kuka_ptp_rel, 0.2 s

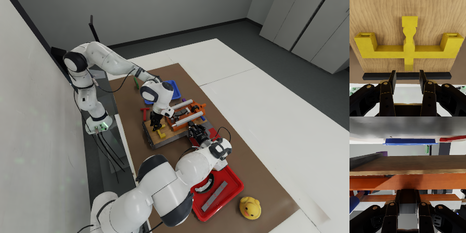R joints -9 38 19 -105 87 100 38, 591 -61 124, -6 100 1, -100 -6 1, 25. L joints -10 9 -38 -113 -9 106 -42, 341 25 126, -37 -1 -93, 2 -100 0, 43. Camera 245 -528 951, 26 55 -79, 90 -43 0

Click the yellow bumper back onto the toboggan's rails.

R: GRIP(0.0)
L: PTP_REL {A1 -0.08, A2 0.66, A3 0.00, A4 -0.29, A5 0.32, A6 0.62, A7 0.32}
L: GRIP(43.1)
